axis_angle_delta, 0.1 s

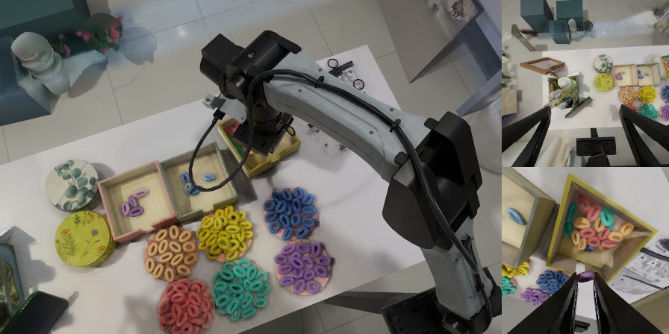R 382 -119 81, -5 -7 -100, 62 -78 2, 24. L 279 350 319, 48 -1 -88, -3 -100 -1, 98. Camera 150 -4 759, 28 -10 -96, -35 -94 0

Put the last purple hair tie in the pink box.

right position: -0.4 0.8 2.5; rotation: 0.82 -0.54 -0.20 4.4; gripper: 2.1
left position: 0.0 0.0 0.0; rotation: -0.77 -0.57 -0.29 0.1; gripper: 9.8
